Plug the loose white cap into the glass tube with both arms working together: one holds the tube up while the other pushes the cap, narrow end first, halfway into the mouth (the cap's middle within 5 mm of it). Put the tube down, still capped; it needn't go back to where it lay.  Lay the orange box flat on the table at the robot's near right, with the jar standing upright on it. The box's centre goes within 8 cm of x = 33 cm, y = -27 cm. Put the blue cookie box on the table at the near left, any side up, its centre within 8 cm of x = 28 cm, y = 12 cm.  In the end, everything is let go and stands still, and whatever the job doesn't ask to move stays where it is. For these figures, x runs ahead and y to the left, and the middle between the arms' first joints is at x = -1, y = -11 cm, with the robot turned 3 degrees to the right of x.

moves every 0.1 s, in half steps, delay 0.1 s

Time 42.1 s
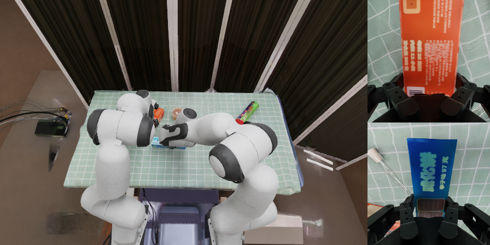C559 R480770380470595500495498400047e543632310 L446785421499600503592502461084e448643336

R443480445503510501490 L499506494495502498500
R436480440503512501490 L499506494
R447482450504510500490 L499504494
R445482446504508500490 L499504494
R443482445504510500490 L499504494
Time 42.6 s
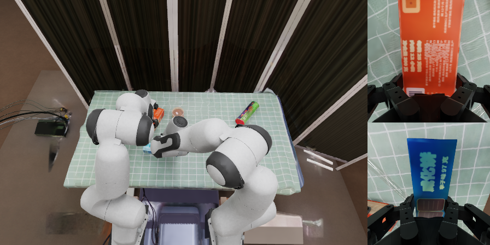C559 R470770370470595501490498400047e539631307 L446786421500600502592501461085e447644336

R438482439504510500490 L499504494
R448482452504508500490 L499502494
R447488450504508500490 L499502494
R445494449504508500490 L498502496
R437498443504510500490 L498500496
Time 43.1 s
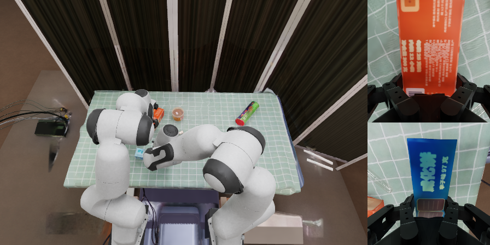C559 R460770359470596503486498401047e535631304 L446786421500600501592500460085e447644337

R451500457503508501490
R457522465503506501490
R465538477503506501490
R470550483503506501490
R472548487
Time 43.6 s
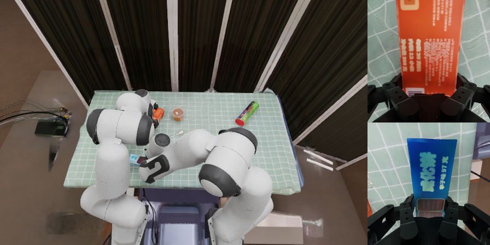C559 R452774351471596504482499402047e531633304 L446786420500600500592500461085e447644337

R475544494
R477536502
R477528507
R476522509
R476516509
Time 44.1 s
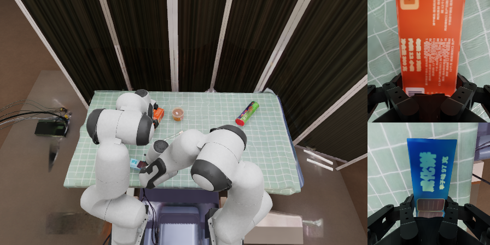C559 R452782349472596504482499402047e526637308 L446786420500600500592500461085e447644337

R476514509
R478514510
R478516510
R478514510
R478510510
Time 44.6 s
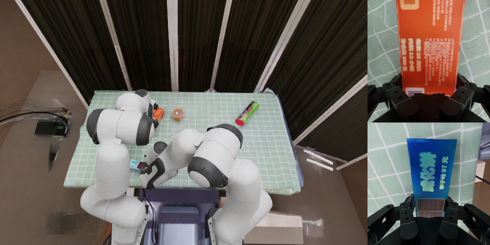C559 R452785349471596505481499402047e525639310 L446786420500600500592500461085e447644337

R480506509
R480504509
R480504509
R480504509
R482504509
R484504508
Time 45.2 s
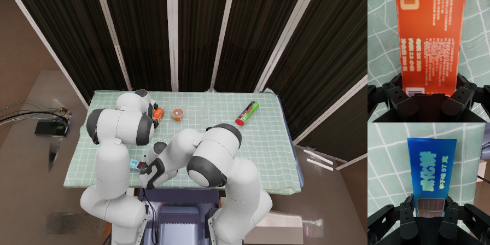C559 R451785349471596505481500402046e524639311 L446786420500600500592500461085e447644337

R487504504
R492504502
R496504500
hold
hold
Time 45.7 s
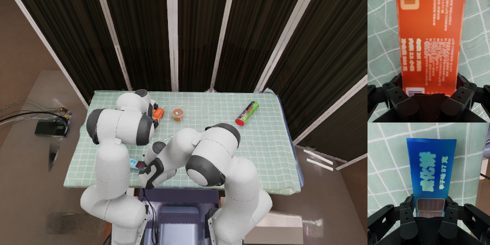C559 R449785350470595506481500402046e523640312 L446786420500600500592500461085e447644337

hold
R502502499500500500532 L502498499500500500460
R502502499500500500532 L502498499500500500460
R504500498500500500532 L502500499500500500460
R506494499500500500525 L502504499500500500460
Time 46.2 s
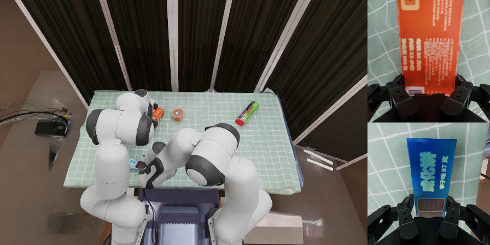C559 R449786350470595505481500402062e523641312 L446786420500600501592500461077e447644336

R514480498500500500516 L503504501500500500460
R523468498500500500508 L503504501500500500460
R541444494 L503504501
R562422490 L503504501
R581406484 L503504501
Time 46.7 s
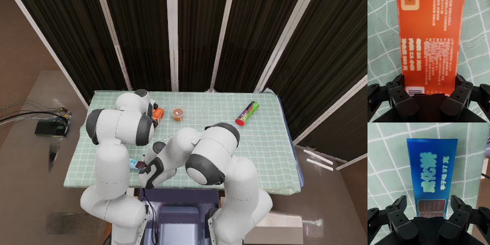C559 R449784350469595506480499402078e525639312 L446786420500600501592500461077e447644336

R577418481 L503504501
R591422481502498495500 L503504501
R601426480501498493500 L503504501
R612426480498500492500 L503504501
R596442483500498491500 L503504501
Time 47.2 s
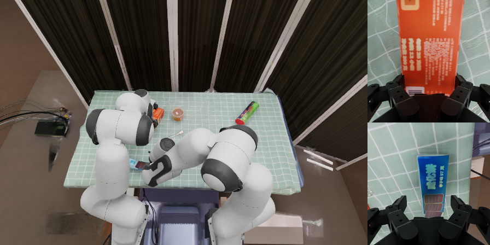C559 R459773350468595506477498403078e535632304 L446786420500600501592500461077e447643336

R601448489500502491500 L503474501
R609454492499506489500 L503444501
R619456494497510490500 L504414500
R603462493498508492500 L502412499
R606462494498508492500 L507396492
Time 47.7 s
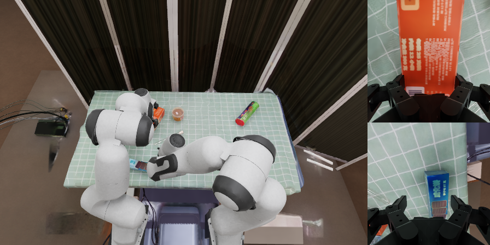C559 R472766352471595507470497405078e541626292 L447781421501600501591500459077e447642334

R611462496498510492500 L512390483
R623460497497512490500 L518384473
R602466496498510492500 L514406473
R604466495498510492500 L528420460499502503490
R606466494497512493500 L539436448499506503490
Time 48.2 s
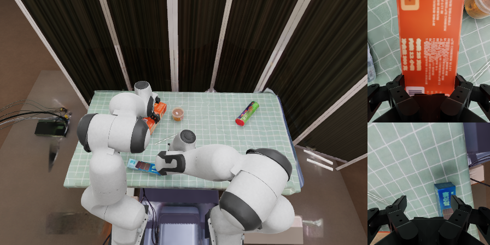C559 R485762354474596507462497407078e545624281 L452767419501600501591499458077e446635325

R617464495497514493500 L553442439499510503490
R599470493497512495500 L540450450499508503490
R602468491497512493500 L546458447500508500490
R603468488497510493500 L549464445501508502490
R616466491496514491500 L559470438501508502490
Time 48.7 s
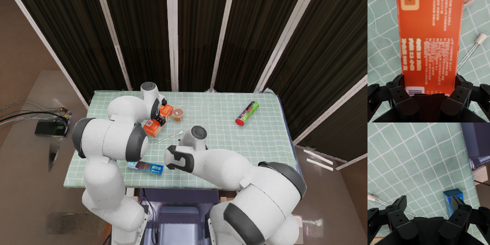C559 R499758357477597507454496411078e548624272 L462763411501600500587499451077e446631318

R597470489498510492500 L547472451
R599470488498512492500 L552472451503506501490
R600470486497514493500 L554472450503508501490
R611468487494518492500 L561472446504508500490
R594474484497514493500e485518418 L546472458505506502490
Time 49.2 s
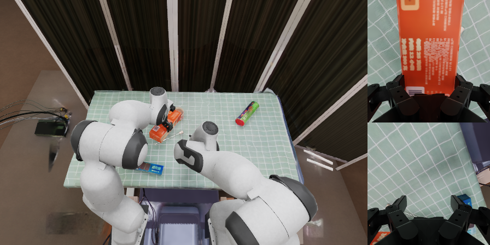C559 R513753360480598508446495416078e549624264 L474763401501600498583498445077e446630313

R595472486497516493500e480520421 L551472458505506502490
R597472485496514491500 L553474457507506501490
R606470485496516491500 L562474453507508501490
R589476482495514494500 L547476464507506501490
R589474482495516494500 L551474462506506499490
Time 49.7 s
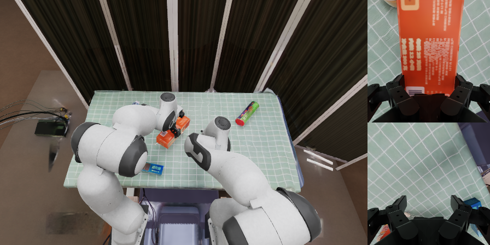C559 R528749363483598508438496421078e548625259 L486763392500600497579498439077e447628310

R592474483494516492500 L554474461506506499490
R601470485494518492500 L563474455508508498490
R581474484495514494500 L550476465509506500490
R579472484493514495500 L553476462509506500490
R580470486493516495500 L554476461507508501490
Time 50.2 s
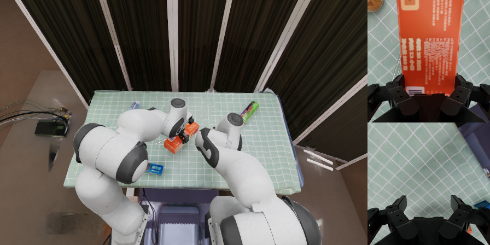C559 R542745365487599508431496428078e546626256 L497763383500600497575498434077e449628307

R591466490493518495500 L563476456506508499490
R574472487494514496500 L549476468506506499490
R576470488494514496500 L552476466506506499490
R578470487493516495500 L555476462508506498490
R588468489491518495500 L564476458508508498490
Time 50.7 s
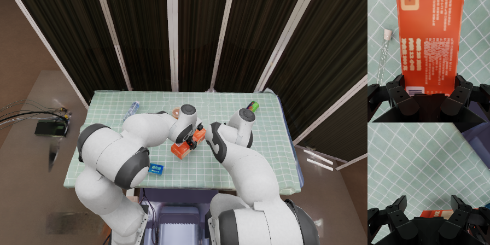C559 R556741367490599507425497434078e545626257 L508763375500600497570498428077e451628305

R568472485492514497500 L551476467508506498490
R569472487492514497500 L555478467507506501490
R573474490492516497500 L557482466507508501490
R582472492489518496500 L567486464506510499490
R566478489490514498500 L555486476506506499490
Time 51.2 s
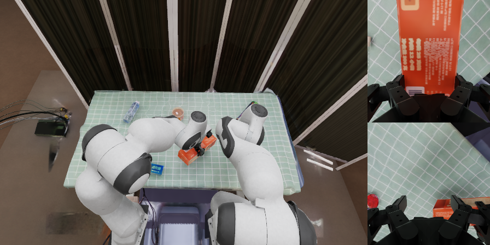C559 R570736369494600507418499443078e544626259 L519763365500600497564498423077e453628303

R567478492490514498500 L555506480506504499490
R572478492490516498500 L554526488506504499490
R582474494490518498500 L559546485506506499490
R562478490491514500500 L548538495506504499490
R565478491489514501500 L539546503506500499490
